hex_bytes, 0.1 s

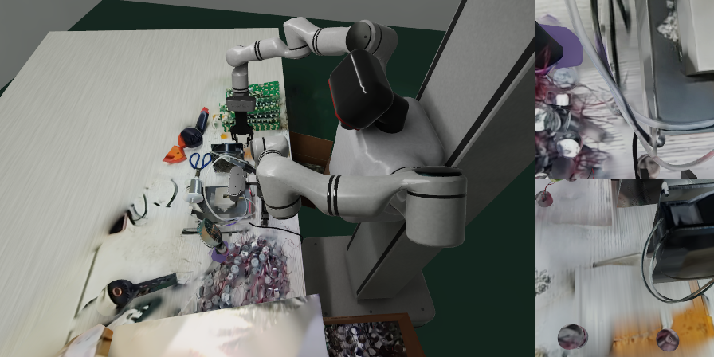R -97 888 855, -1 94 -33, -100 0 3, 36. L -6 890 527, -1 100 0, 6 0 100, 36. Camera 924, 0 79 61, 100 0 0

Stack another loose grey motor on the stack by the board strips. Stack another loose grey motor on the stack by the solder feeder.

8058038078008008006CF8017FF8068008008006B0
